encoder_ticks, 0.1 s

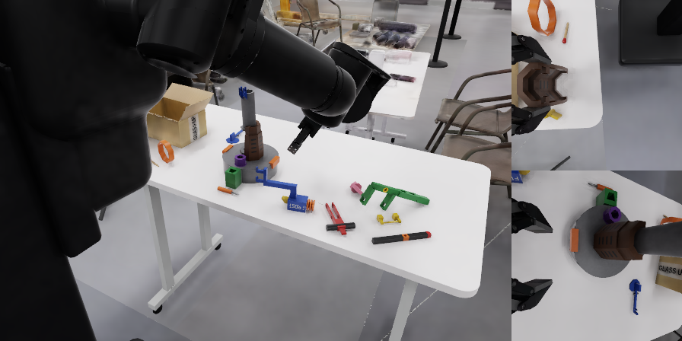R joints -59 -24 72 -54 -7 7 60, 550 -86 107, 2 50 -87, 99 13 10, 68. L joints -72 70 -89 -79 -68 -70 -26, 349 456 116, -3 1 -100, 1 100 1, 60. Camera -345 -555 631, 70 48 -52, 56 -83 -1
1373,1775,2865,1432,1963,2129,2734,68,1231,2850,1040,1145,1276,1253,1756,60

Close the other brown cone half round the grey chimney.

1373,1775,2865,1432,1963,2129,2734,68,1229,2851,1042,1143,1277,1253,1755,18
